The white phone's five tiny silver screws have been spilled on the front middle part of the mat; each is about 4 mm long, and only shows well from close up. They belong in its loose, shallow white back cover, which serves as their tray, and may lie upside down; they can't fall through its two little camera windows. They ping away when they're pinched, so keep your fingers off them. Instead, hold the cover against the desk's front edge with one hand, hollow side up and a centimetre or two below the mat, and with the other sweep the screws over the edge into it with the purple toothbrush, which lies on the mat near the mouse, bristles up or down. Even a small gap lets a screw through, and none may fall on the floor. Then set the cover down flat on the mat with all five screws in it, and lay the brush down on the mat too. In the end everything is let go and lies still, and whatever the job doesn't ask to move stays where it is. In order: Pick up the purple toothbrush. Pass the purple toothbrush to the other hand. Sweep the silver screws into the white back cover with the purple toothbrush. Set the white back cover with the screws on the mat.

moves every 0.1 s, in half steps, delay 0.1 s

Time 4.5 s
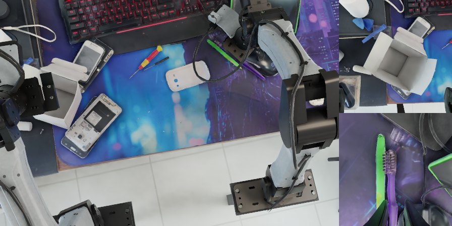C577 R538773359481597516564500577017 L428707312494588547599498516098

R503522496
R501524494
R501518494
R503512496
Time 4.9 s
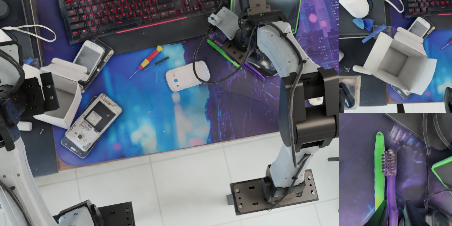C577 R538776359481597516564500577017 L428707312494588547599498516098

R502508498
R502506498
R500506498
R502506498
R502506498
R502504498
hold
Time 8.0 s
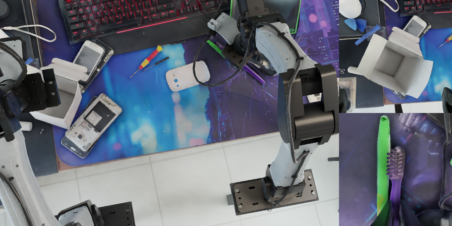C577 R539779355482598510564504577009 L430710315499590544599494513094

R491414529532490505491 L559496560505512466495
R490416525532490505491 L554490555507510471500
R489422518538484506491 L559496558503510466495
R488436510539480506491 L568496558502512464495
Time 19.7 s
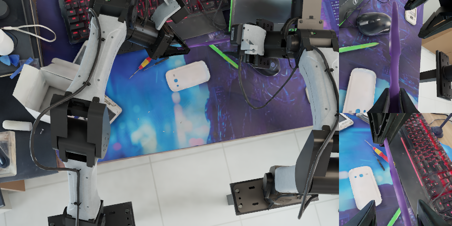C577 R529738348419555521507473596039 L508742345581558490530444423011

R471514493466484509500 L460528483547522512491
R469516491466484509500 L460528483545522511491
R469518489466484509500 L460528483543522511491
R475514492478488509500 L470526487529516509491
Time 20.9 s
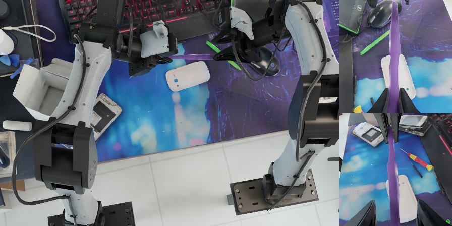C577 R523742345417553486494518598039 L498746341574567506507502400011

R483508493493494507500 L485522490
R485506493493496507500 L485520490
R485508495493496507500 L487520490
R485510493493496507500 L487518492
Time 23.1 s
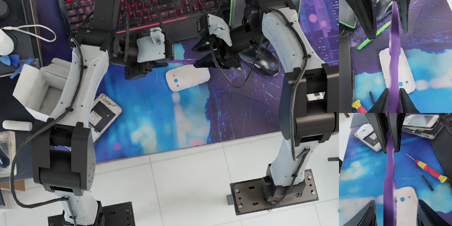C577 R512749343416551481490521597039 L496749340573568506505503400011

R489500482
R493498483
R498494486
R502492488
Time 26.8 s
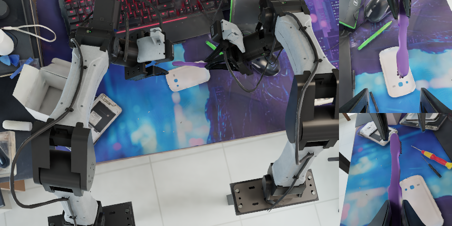C577 R520749339416551482494524597012 L496749340573568506505504400051

R583522524528490480490 L512540498496484510511
R589522527530490479490 L516550490490480513505
R593522525530488477490 L518554487486476514511
R588520520528488476490 L518550489486476512511
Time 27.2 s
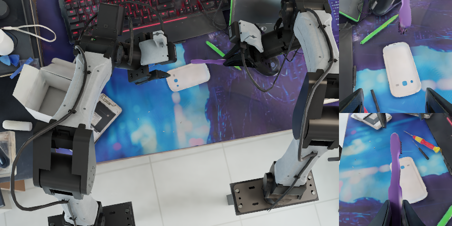C577 R532750341419558487494514599012 L497755341570570512512506401064

R582520519526488478490 L514546488486476512505
R572518516522490479490 L512538490488480512500
R550514514515492484490 L507524493490486509500
R535512512510494487490 L507522495492486509511
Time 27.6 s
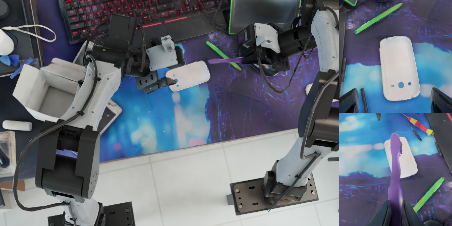C577 R542751343424565491492504600012 L499761340565574516521502402072

R523508510506494491490 L509524495495488507511
R521508509505496493490 L511526492493488507505
R518506511505498493490 L510524491493490507500
R518508511503498492490 L509522493495490507500
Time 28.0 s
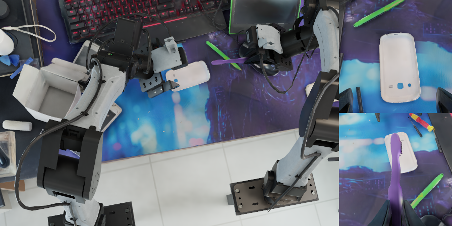C577 R543751342426566491490502599012 L500765340562576518527501404082

R515508510503498494490 L509524493495490507500
R509508506 L509526493495490507500
R506508503 L507524493495492507500
R502506500 L505518493495494505500
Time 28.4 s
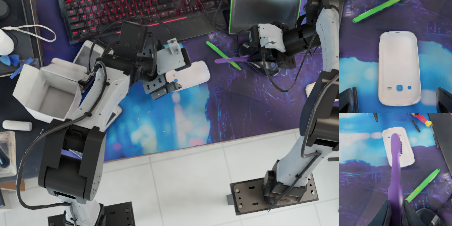C577 R545751344428569492489500599012 L501767340560578520531500405082

L505514495495496503500
L505512495
L505510495
L505512493
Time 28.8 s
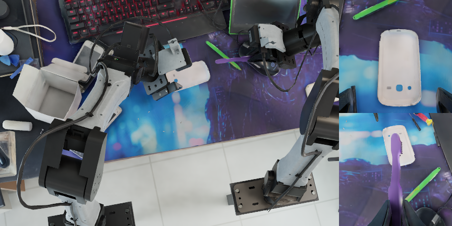C577 R545752344428569492488500599012 L501768340559578521533500406082

L505512493
L503510494
L502508498
L500506498
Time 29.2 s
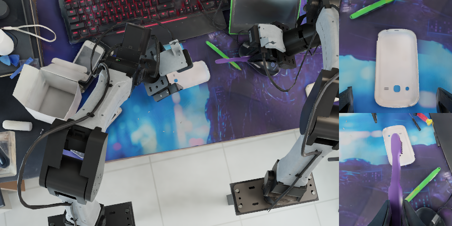C577 R545752344428569492488500599012 L502768339558579520533500406082

L500506498
L500506498
L500504500
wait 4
L502520498
L504534499
L503542494498502502500
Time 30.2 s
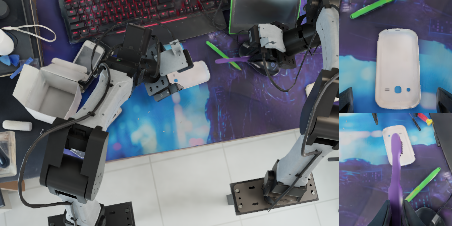C577 R545752344428569491488500599012 L502770340558579521533500406082

L502540490
L501526494
L501520496
L500518498
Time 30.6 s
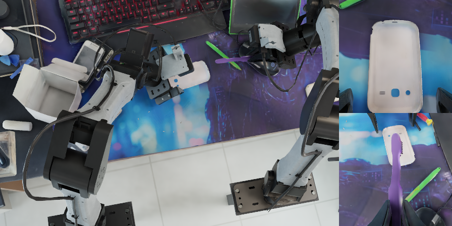C577 R545752344428569491488500599012 L502775339558579519533499406082

L498522498
L499522496
L499522496
L499518496
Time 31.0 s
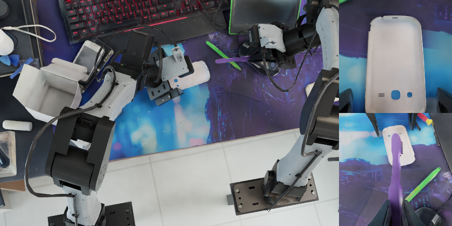C577 R545752344428569491488500599012 L503778339558579520533500405082

L498512498
L498506498
hold
hold
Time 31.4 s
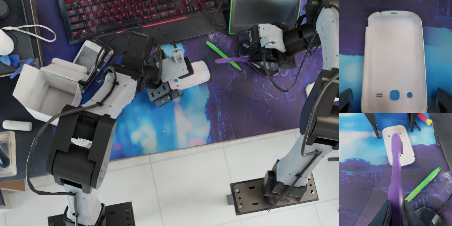C577 R545752344428569492489500599012 L502780339558579519533499405082

L500502500500502500460
L500502498500502500460
L500502500500500500460
L500502500500500500460
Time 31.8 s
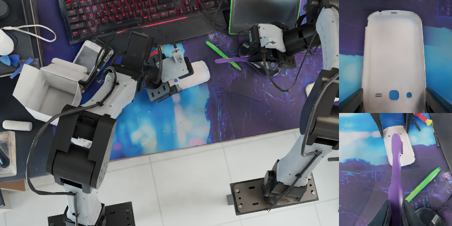C577 R545752344428569492489500599012 L502780339558579519533499405060

L500502500500500500460
L500502498500500500460
hold
hold
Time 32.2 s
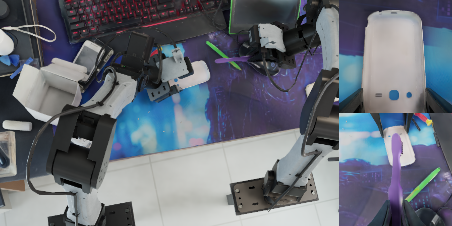C577 R545752344428569492489500599012 L502780339558579519533499405060

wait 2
L499472494
L500442490
L501436492
L507434481509484497490
L510438465512468498490
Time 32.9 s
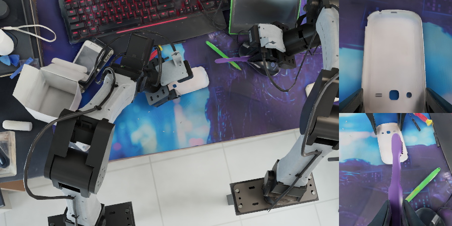C577 R545752344428569492489500599012 L502778334556581515533495406060

L508448437509456497490
L503462430504448499490
L496474453500454498490
L493478454500452498490
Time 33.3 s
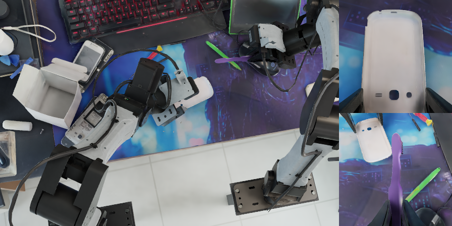C577 R545752344428569492489500599012 L504774322553580527546499411060

L496476453504448499490
L497476457504456499490
L496474461507452497490
L495476457507446497490
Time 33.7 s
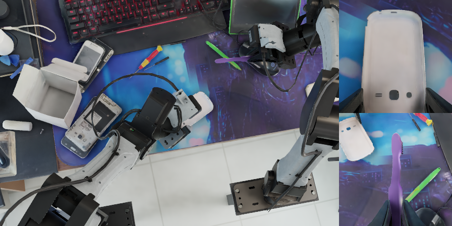C577 R545752344428569492489500599012 L505774311546582535561499421060

L492476462507452495490
L492474462507448495490
L489478454507444497490
L490478462507450495490
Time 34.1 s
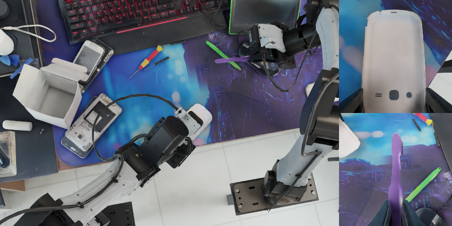C577 R545752344428569491489500599012 L506774299538582542574500432060

R484514487500502500490 L489476466509444493490
R468528474500506500490 L491476458511440494490
R466522474 L493476466511448492490
R456508471502506498490 L497468471514442486490
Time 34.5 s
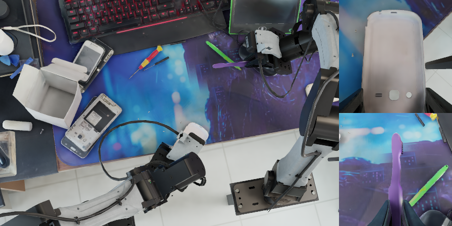C577 R543758341427568491490502599012 L505775287527584547584504446060

R452508472504506499490 L500466462514440486490
R458506473502506498490 L511462469515448484490
R456510471500508500490 L525458472516442476490
R452514470502510498490 L525462459516440476490
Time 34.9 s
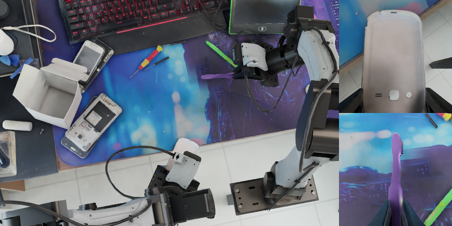C577 R537763336428569493492502600012 L502776277512584553593510464060

R458508473500508500490 L527466468514448476490
R456510471498508500490 L533478471515446472490
R454516472502510500490 L533490469514446474490
R460510473500508500490 L532492477512456478490
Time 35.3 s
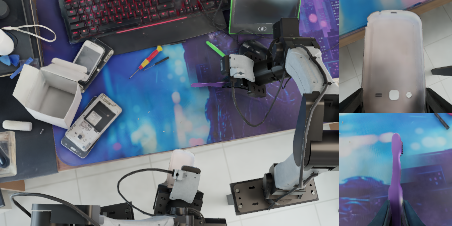C577 R530768331428570496495501600012 L503776269500582558598511484060

R476496484498506500490 L534502491510462475490
R490486500 L534508502510468477490
R493484507 L534516502509474483490
R493484507508500501490 L534512502507478485490
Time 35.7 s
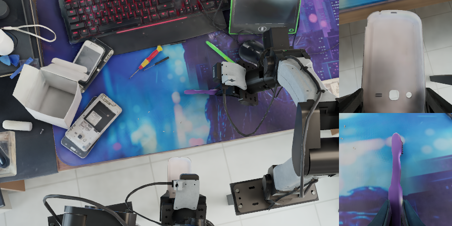C577 R527770328428570496498505600012 L504781266492580559600509502060

R493484507508500501490 L534500503507486485490
R493484507508500501490 L533496509506488487490
R495488503506500501490 L530494513504488487490
R498494502 L530494517504488488490
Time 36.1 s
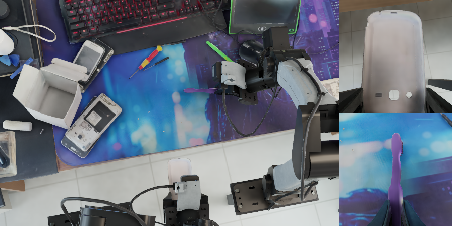C577 R527769328428570497499502600012 L506784265489580559599507509060

L529494519504488488490
L529496521506486491490
L527496521506486491490
L527492519504490490490
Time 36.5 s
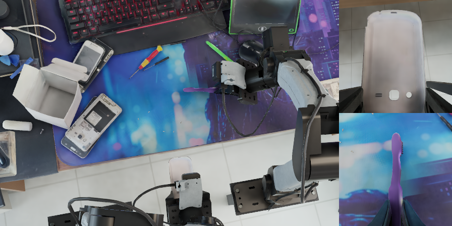C577 R527768329428570498499502600012 L507786267487579559599506514060

L524488514504492490490
L524484512504496490490
L523484510504496490490
L523484510504496490490
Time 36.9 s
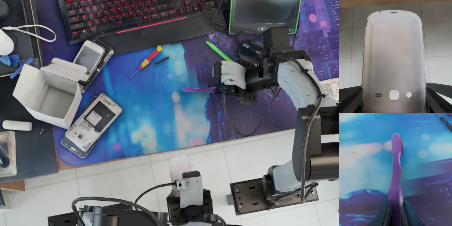C577 R527768329428570498499501600012 L507787267486579559599506516060

L523484510504496490490
L519486509503496492490
L511490506505498495490
L505492505
